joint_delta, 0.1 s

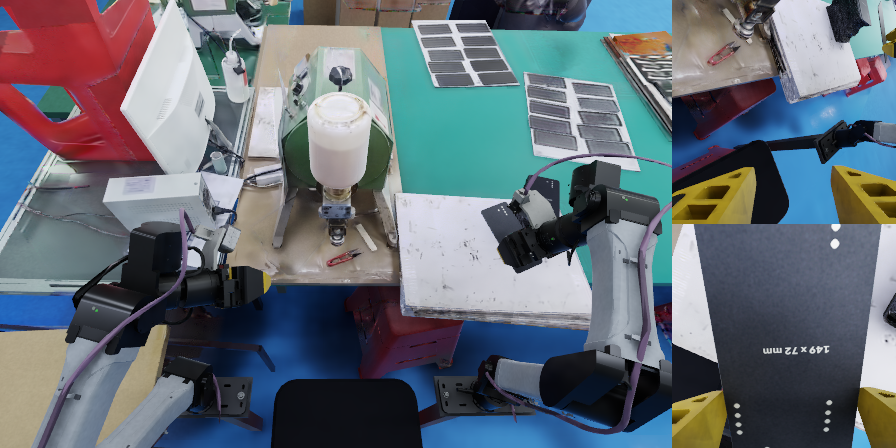R joints -19 75 83 -83 -12 -40, 244 -357 242, 31 11 -94, 39 -92 2, 70. L joints -15 42 59 -63 40 -22, 148 162 282, 35 -76 -55, -32 -65 69, 42. Camera -115 40 868, 55 -3 -84, -1 -100 2

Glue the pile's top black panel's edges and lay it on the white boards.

R534452459465451426493 L439494480572469356501
